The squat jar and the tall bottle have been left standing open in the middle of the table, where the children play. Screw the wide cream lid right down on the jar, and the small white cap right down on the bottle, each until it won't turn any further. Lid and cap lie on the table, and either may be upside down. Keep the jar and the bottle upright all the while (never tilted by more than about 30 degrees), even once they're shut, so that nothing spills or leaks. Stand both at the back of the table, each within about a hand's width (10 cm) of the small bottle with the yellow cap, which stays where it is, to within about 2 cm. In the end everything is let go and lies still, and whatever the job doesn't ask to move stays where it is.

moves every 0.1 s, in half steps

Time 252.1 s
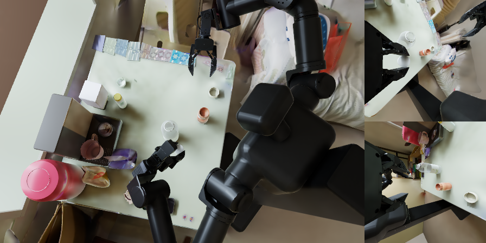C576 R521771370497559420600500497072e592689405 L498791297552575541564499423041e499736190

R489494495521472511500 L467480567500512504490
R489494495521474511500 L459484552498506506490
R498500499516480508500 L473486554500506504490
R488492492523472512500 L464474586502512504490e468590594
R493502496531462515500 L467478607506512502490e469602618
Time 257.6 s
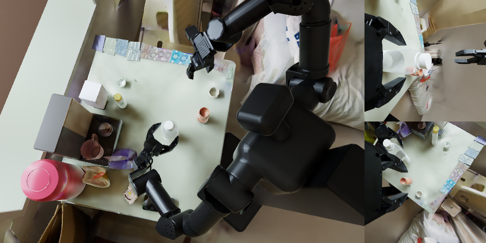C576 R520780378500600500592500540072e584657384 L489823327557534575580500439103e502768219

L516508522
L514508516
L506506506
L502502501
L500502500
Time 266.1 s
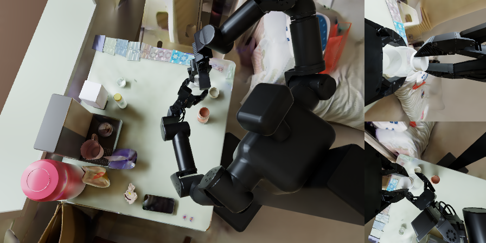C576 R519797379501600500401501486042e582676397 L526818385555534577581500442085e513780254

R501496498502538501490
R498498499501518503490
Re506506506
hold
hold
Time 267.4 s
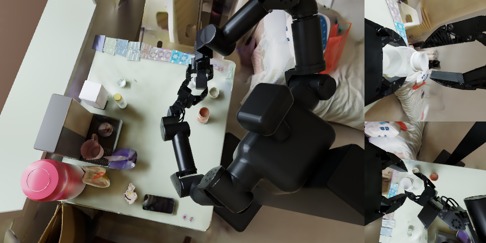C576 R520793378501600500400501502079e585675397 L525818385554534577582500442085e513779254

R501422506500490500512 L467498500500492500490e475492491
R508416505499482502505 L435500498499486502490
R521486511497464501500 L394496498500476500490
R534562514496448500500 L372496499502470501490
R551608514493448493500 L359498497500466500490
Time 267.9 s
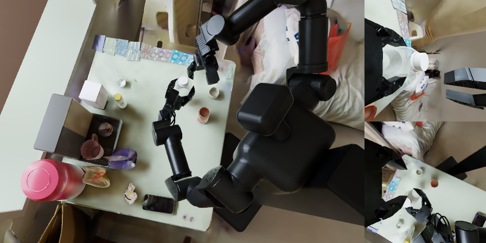C576 R524790380500600498405499469088e591674399 L503818385539535585591500458085e508778251

R549614513493450493500 L363496498501468498490
R547612511494448494500 L363496498500468500490
R548608510496444495500 L361494498500466500490
R549598513498444496500 L362492499503468499490
R549590513500444496500 L362494499503468499490
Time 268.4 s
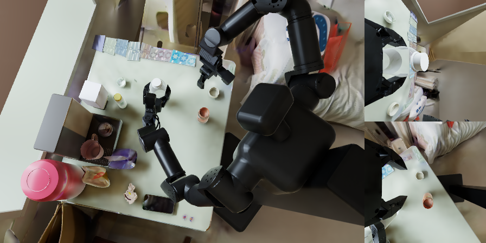C576 R534816383503600496433499426088e584688402 L468819383513535593599500486085e504776253

R547582511500442496500 L363492502502468501490
R547576509499442497500 L364490505502468501490
R547584511501444498500e480548501 L363494507503468499490
R550592508503444499500 L363498509503468499490
R538596501501464498500 L413512517502480501490
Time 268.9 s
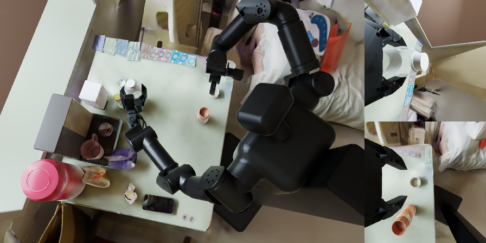C576 R544837386504600499479500402088e577699402 L435821383487535593599500514085e499772262

R528596497499482497500 L463520528502492501490
R519576500499492497500 L492518523
R517554499 L495506516
R505528503 L496500507e486488507
R505510503 Le487492499
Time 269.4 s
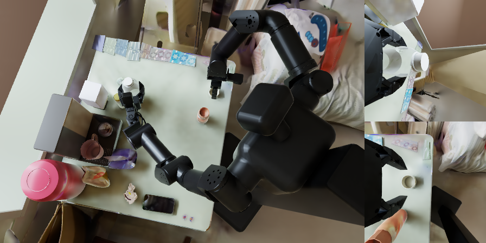C576 R546850385504600499484499401088e574710400 L433824387486534593599499516085e496768270

R504502505 L495502497
R505502503 L493500496
R505502503 L493500496
R504502505 L494500498
R502502504
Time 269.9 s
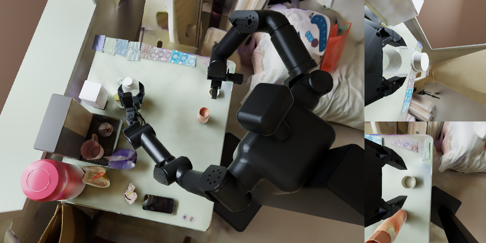C576 R546850386505600499484500401088e573710400 L432824387485534593599500516085e495768270

hold
hold
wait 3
R500528500500500500494 L501500498500500500519
R499556502500500500494 L501500498500500500519
R504558498 L505490477500500500516
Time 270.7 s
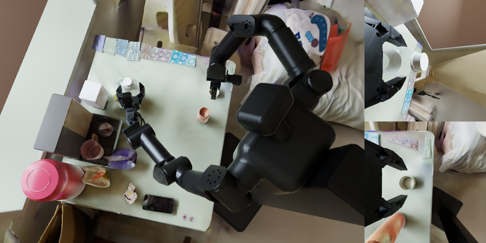C576 R546856386504600499485500401084e572714399 L431824387485535593599500516095e495767270

R504546498 L509482456500502500508
R501530498 L512474427
R501518498 L515468410
R500508500 L518468409
L516474415
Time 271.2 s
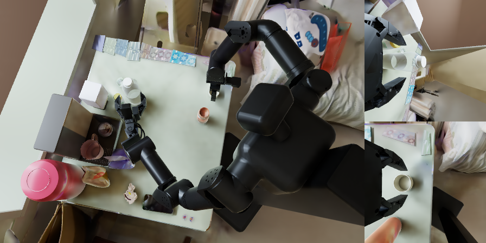C576 R546863386505600499485500401082e570720397 L434814369486534593599500515103e498773246

L514484438
L509490456
Re509506504 L507496478
Re509506504 L503500492
hold
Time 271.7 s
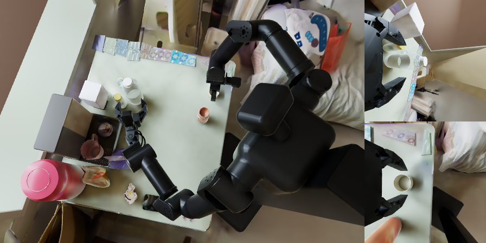C576 R546863386505600499485500401082e571721397 L435813361486535593599500515103e500773237

hold
hold
hold
hold
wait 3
R500500500500500500460 L517500499502504489485
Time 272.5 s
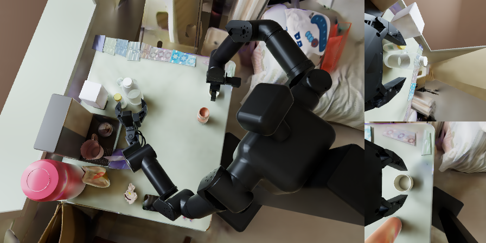C576 R546863386505600499485500401078e572721397 L436813361487535593599499515102e500773237

R500498500500500500460 L533500497501508479485
R500498500500500500460 L547502494501512469488
R501500498500500500460 L556502494501516462495
R501470498500500500460 L556504494501516462500
R498438499500500500460 L555500495502516463500
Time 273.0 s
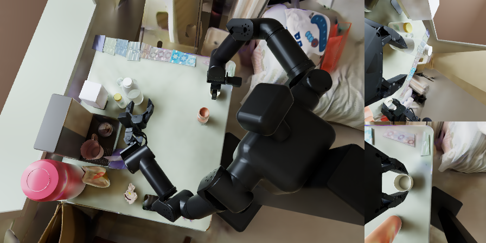C576 R547861386505600499485500401060e572719398 L450813360508534594596471503088e499772236

R469414499502494523490 L554502494501516462500
R444406498504488545490 L552506493499516461500
R441420488500486555490 L554502494499516461500
R438438486500486559490 L557504496499516461500
R443452485503486559490 L558504499498518463500
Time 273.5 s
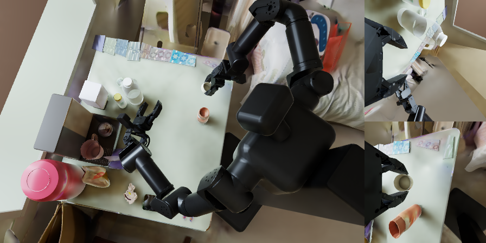C576 R531840385461592500499500400060e593708408 L467814358536526590575436488088e496771240

R447458483503486559490 L556504498496518462500
R452462474501488558490 L555500500497516460500e494500539
R456464472502488556490 L555502500496516462500e496500543
R457464463504488557490 L556500502496518462500
R458464461504490557490 L554500501496518462500
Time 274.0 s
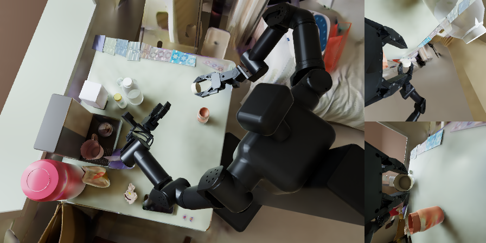C576 R515826378417555495511508401060e606720408 L483814357558511581545413480088e494770249

R461464449504492557490 L554500501496518462500
R461464442505492558490 L556502502494518461500
R466470438504492553490 L550502504494516465500
R467472443505494548490 L546502503496516469500
R473480457503494535490 L534502503496512476500
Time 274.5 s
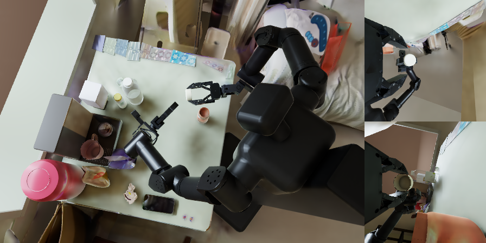C576 R505814365401509490512520403060e602741401 L496814356570492571511403479088e492768262

R481488471502496523490 L524502504495508485500
R490494489501500510490 L511500502497504493500
R496500495 L503502502
hold
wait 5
L518500516500500500493
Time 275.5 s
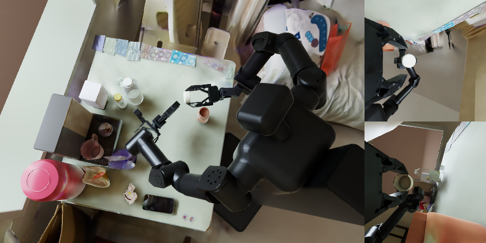C576 R503813362401502489511521403060e600746398 L499814357571491569506402480088e493767266

L538498534500500500493
L544492538503500499494
L538492534
L523494520
L514492511
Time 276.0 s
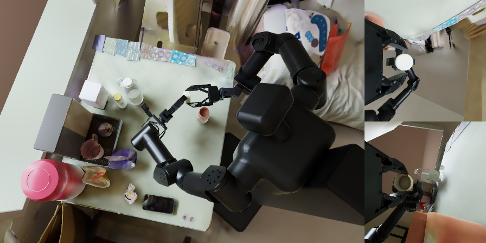C576 R503813362401502489511521403060e600746398 L507814364571491569506402480081e496769268

L506496506
L502496504
hold
hold
hold
L500496500501500498460
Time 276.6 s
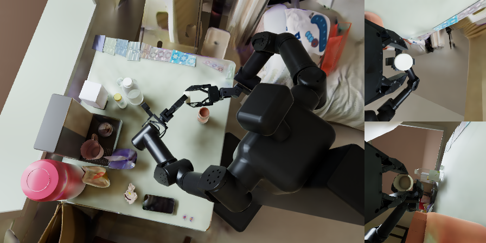C576 R503813362401502489511521403060e600746398 L507813365571490569506402480077e497769268

L503494499501500498460
L503496499500500500460
L503496499500500500460
L503496499501500498460
L503496499501500498460
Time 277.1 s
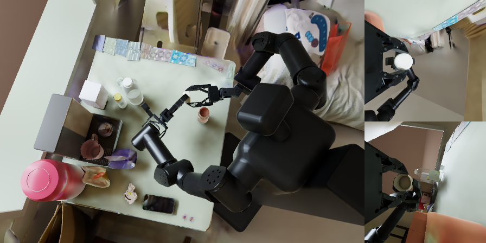C576 R503813362401502489511521403060e600746398 L507813365571490570506402480060e497769267

L503496499
L503496499
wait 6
R499502502500500500529
R500502500500500500529 L501498503
R526500505502498501525
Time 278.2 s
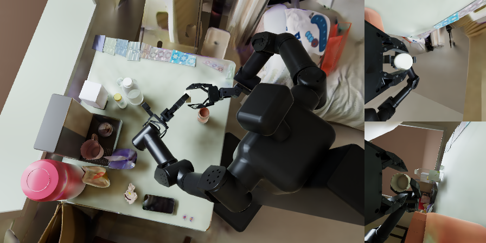C576 R503814362401502489511521403077e600747398 L508812365571488569504402479060e497770267

R552496505502498501511 L496508500
R553492513513486487500 L472510492500502507490
R540482512525470476500 L450508489503506514490
R517464525532466476500 L480512483511516535490
R508460522531466477500 L525518476518526554490
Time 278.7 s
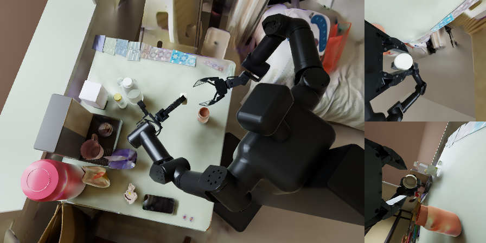C576 R514811363408522469537534413088e608727406 L505814362578499562521406472060e493767268

R501458520531466477500 L555520466521530556490
R499460521531466477500 L563524462521530556490
R497456519530466479500 L560518465521532556490
R498456518531466477500 L556512469521532556490
R499456516531464477500 L548506474521532556490
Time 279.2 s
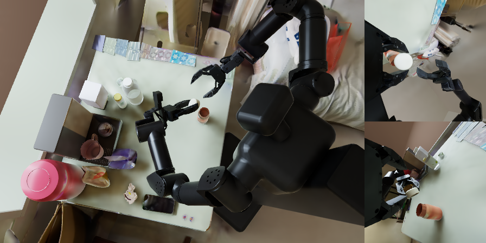C576 R515804366430553452571540442088e607700409 L519819355584533542553435446060e492769254

R499454516531464477500 L545502474522532555490
R503454518531464475500 L540496478524534556490
R504450517531464475500 L536492481524534556490
R504446519531464475500 L531490485524534556490
R506446516529464473500 L530490486524534556490
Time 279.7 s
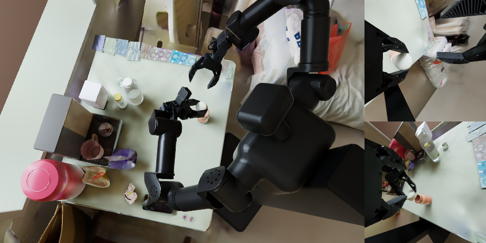C576 R519794370465580452594529479088e598678402 L528818351569567529555478420060e488765248

R504448517525468476500 L528502487522530550490
R503452514524470477500 L526514488520528544490
R502464511518478483500 L515532491511516524490
R497474508511486490500 L508540495503506507490e514512497
R500488504505492496500 L493532496e514512497
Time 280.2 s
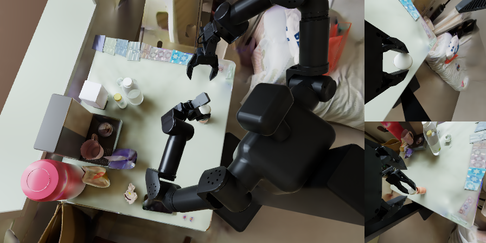C576 R520785372488591460599514501088e590667394 L532823349555579528545501411060e486764247

R497494501 L502512497
hold
hold
L496502502
L496502502
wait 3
L500512500
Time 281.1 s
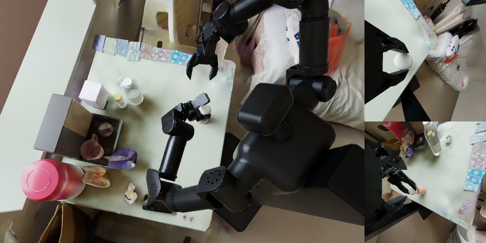C576 R520784373488591461599514503088e589666394 L532825349555579528545500411060e487765247

L499524502
L500532500
L501532498
L502528497
L503524499
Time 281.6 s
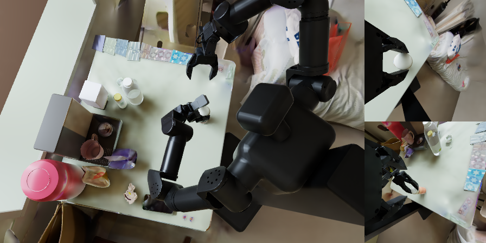C576 R520784373488591461599514503088e589666394 L532832349555579528545500411060e488766247

L503518499
L501514498
L501508498
L501504498
hold
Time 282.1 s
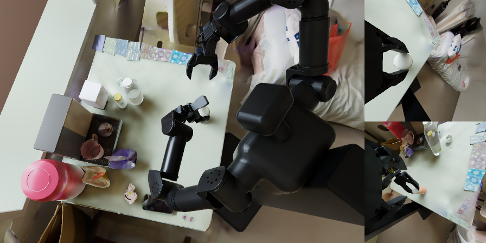C576 R520784373488591461599514503088e589666394 L532834349555579528545500411060e489766247

hold
R503506507506496499500 L501502498500500500536
R506510513511490498500 L501500498500500500536
R510514521518484497500 L482472491500500500531
R512518526522480495500 L466446483500500500514
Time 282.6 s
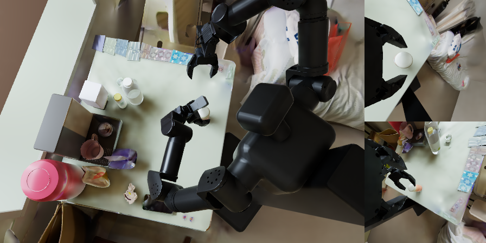C576 R522787376493595469598511514088e587665392 L530831347556579527545499411093e489766244

R511518531522480495500 L446468473513482487500
R511520535523480498500 L439506461525466473500
R511522538524480499500 L447550430523456465500
R513522539523480498500 L462562426524452463500
R511518535521484497500 L488560438520458465500
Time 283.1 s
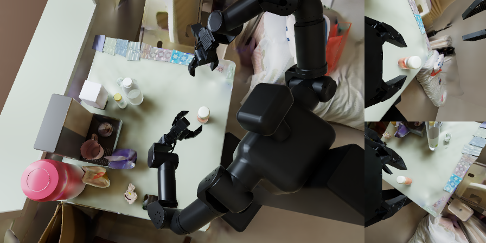C576 R524792386499599490594504534088e581663388 L519833339558552563571505430095e494764222

R511518535520486499500 L504552457515464469500e570528457
R508514524514488500500e505508508 L520536494507480481500e555532492
R508510517510494499500e512510515 L530530519500492493500
R503506502 L515508524
R502504497 L503500509
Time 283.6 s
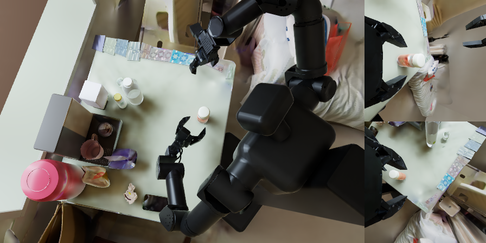C576 R525794391500600500591500541088e581664388 L523840338555542572580500440095e504770220

L496500502
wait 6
L513512520500500500492
L529524540500500500492
L546530558501502498494
L550534566
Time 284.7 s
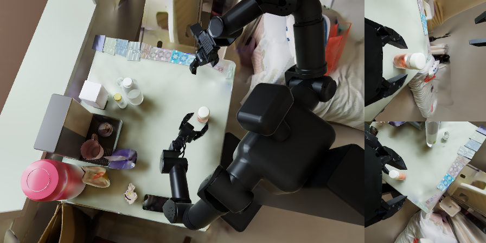C576 R525794391500600500591500541088e581664388 L528846346555543572580500440088e507774227

L539522554
L529512536
L515510521
L512506515
L506502506e513506506
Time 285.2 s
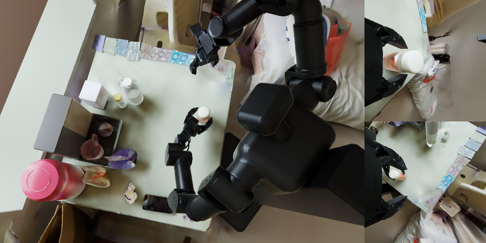C576 R525794391500600500591500541088e581664388 L533849354555543572579500439087e510777235

L503500502e510504499
hold
hold
hold
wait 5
L500498500500500500460
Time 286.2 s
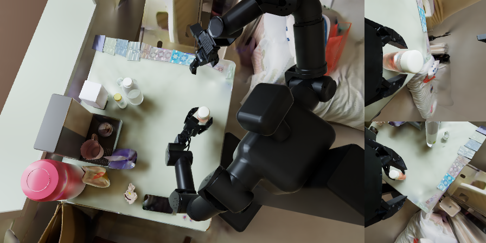C576 R525794391500600500591500541088e581664388 L534849354555542572579500439084e511778235

L500498500500500500460
L500498500500500500460
L500498500502500501460
R500504500 L500472514502500501460
R500508500 L498448529500498500460
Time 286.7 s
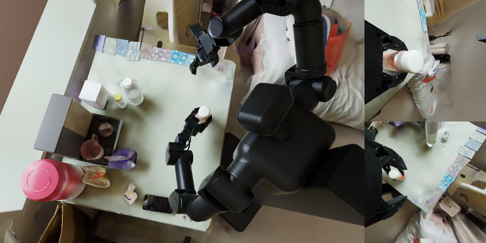C576 R525795391500600500591500541088e581664389 L534847355555543571580499440065e511778236

R500514500 L492430576
R499518502e500516512 L487432608504498500490
R499518502e499518513 L488426633506496502490
R500518500 L489430636506496502490
R500516500 L489442624
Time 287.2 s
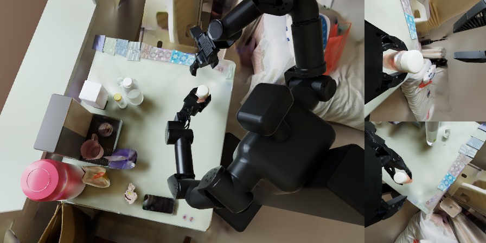C576 R526799391500600500591500541088e580667390 L531833381552543574582499442065e509778251

R499516502 L490450612
R499512502 L494460584502498501490
R499508502 L493468562
R499504502 L497486531
L499492513
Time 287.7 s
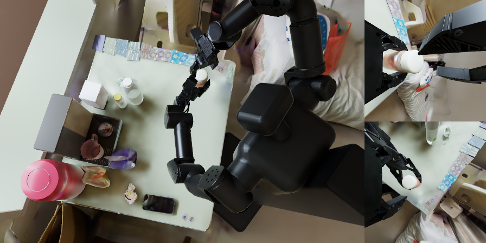C576 R526801390500600500591500541088e579669391 L530826396551542575582500443065e509776265

hold
hold
hold
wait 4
R499524502500500500493
R499550502500500500493
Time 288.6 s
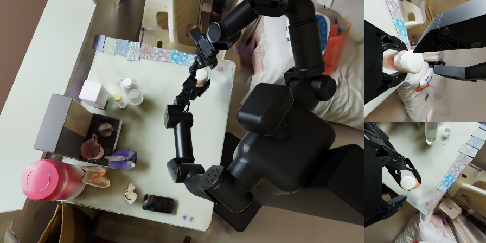C576 R525804391499600500591501541085e578670391 L530826397551543574582500443065e509776266

R504552498499500497495
R504544498
R500528500
R503518499
R500508500
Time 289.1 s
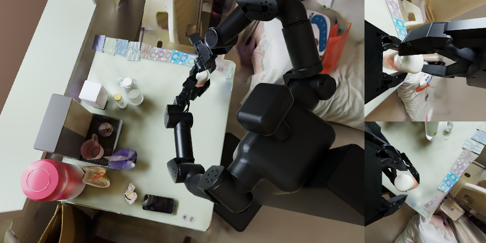C576 R525812391500600500591500541082e574676392 L530826397551542575582500443065e509776266

hold
hold
hold
R500500500500500500460
R500500500500500500460
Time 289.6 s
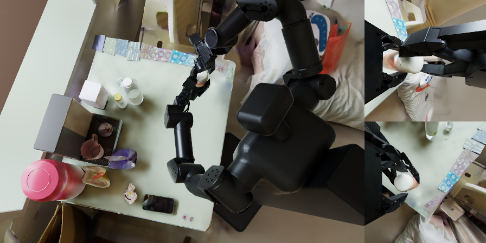C576 R525812391500600500591500541067e573676392 L530826397551542575582500443065e509776266

R500500500500500500460
R500500500500500500460
R500508500500500500460
R500518500500500500460
R502514501500516500490
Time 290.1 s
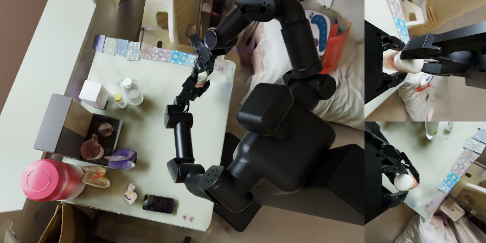C576 R525814391500600500592500539059e573677393 L529828396551544574582500443065e509776266

R502506501500534500490 L502492501
R503504502500548500490 L504488505
R503504502500556500490 L504488505
R503502502500558500490e514516516 L505490503
R503502502501558498490e510518514 L503490502
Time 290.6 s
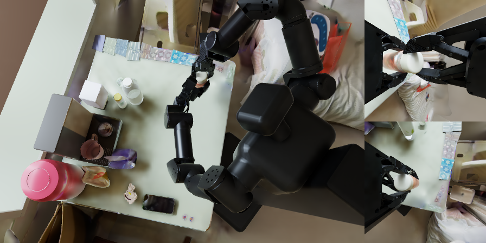C576 R525814391500600499600500492059e575679394 L529827396551544574582500443065e509776266

R503504502500558500490 L502492504
R501504503502556501490 L501494503
R501504503502556501490 L501494503
R501504503500556500490 L501496503
R502504501500558500490
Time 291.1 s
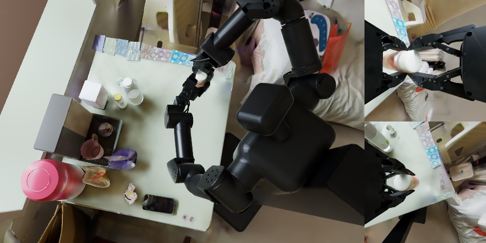C576 R526814391500600500581500441059e575683396 L530826396552542575582500443065e509776266

R498504499500558500490
R498504499500556500490 L497504498
R497504501500556500490 L498504499
R497502501499558502490 L498504499
R497502501499558502490
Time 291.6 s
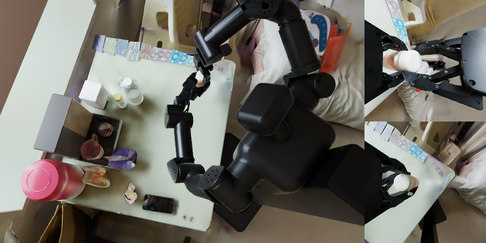C576 R526814391500600500543500410059e574688398 L530826396552542574582500443065e509776266

R497504501500556500490e499510502
R497504501500556500490e499508502 L498504499
R499502502499558502490
R497502501499558502490
R499504502499558502490
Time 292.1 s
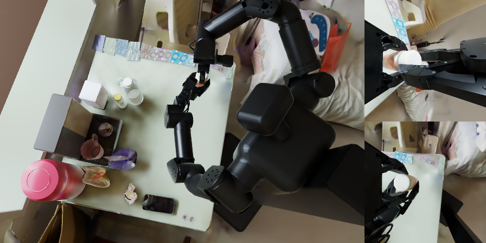C576 R526814391500600501485501401059e576691399 L530826397551542575582500443065e509776266

R499504502499558502490 L499504497
R500502500499558502490
R500502500500558500490
R500502500500558500490e522498510
R500502500499558502490
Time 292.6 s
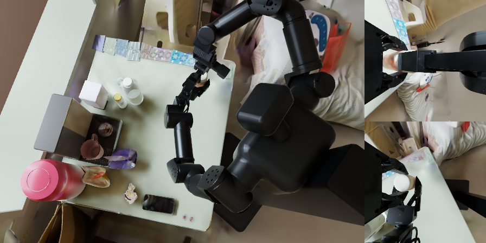C576 R525814390500600501436501423059e582692402 L530826396551543574582500443065e509776266

R502500501499558502490
R501500503499560502490
R501500503499560502490
R501498503500560500490
R500498500500560500490 L496504500
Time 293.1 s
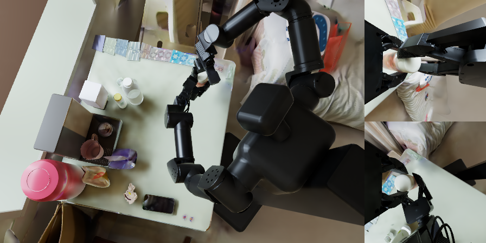C576 R525814391500600500405501468061e588693405 L530826397552542574582500443065e509776266

R500498500499560502490 L496504500
R500498500499548502490 L497504498
R498498499500538500490 L497504498
R498500499500522500490 L497504498
L498504499
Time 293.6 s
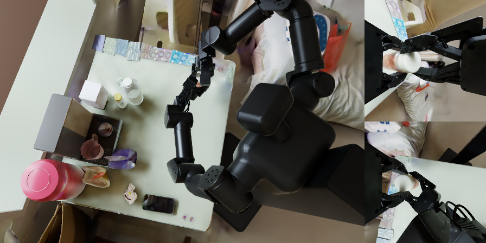C576 R525814391500600500400500500059e590694406 L530826397552542575582500443065e509776266

hold
hold
hold
R500498500499500502524
R500498500500500500524 L498502499
R500474500500500500521
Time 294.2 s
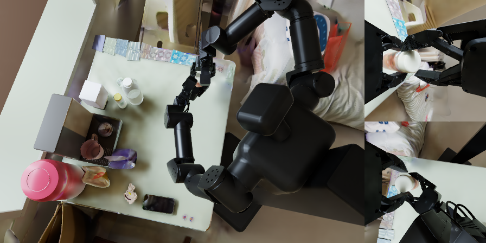C576 R525814391500600500400500501074e590695406 L529826397551543575583500444065e509776266

R498450499500498500509
R496422502 L474502488500492500490e479494481
R496404502 L445506479500484500490e473496464
R493422503 L410514463501476503490
R492448502 L394512458500470500490
